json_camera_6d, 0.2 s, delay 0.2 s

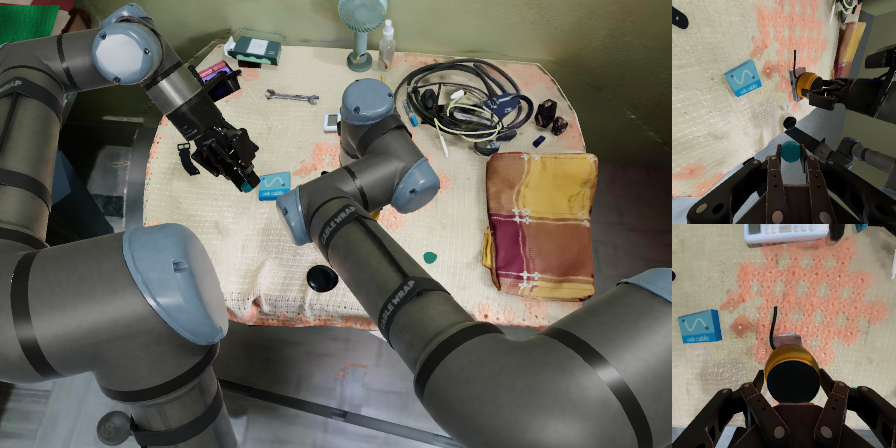R 43 -36 1009, 0 45 89, 100 2 -1, 84. L -156 -74 909, 53 73 42, 73 -14 -67, 31. Camera 948, 0 -45 -89
{"right": {"position": [0.043, -0.036, 1.009], "rotation": [0.024, -0.893, 0.450, 1.000, 0.023, -0.009], "gripper": 0.084}, "left": {"position": [-0.156, -0.074, 0.909], "rotation": [0.433, -0.663, 0.611, 0.727, -0.145, -0.671], "gripper": 0.031}}

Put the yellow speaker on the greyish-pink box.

{"right": {"position": [0.043, -0.034, 1.010], "rotation": [0.024, -0.892, 0.452, 1.000, 0.023, -0.009], "gripper": 0.048}, "left": {"position": [-0.156, -0.074, 0.909], "rotation": [0.433, -0.663, 0.611, 0.726, -0.145, -0.672], "gripper": 0.000}}
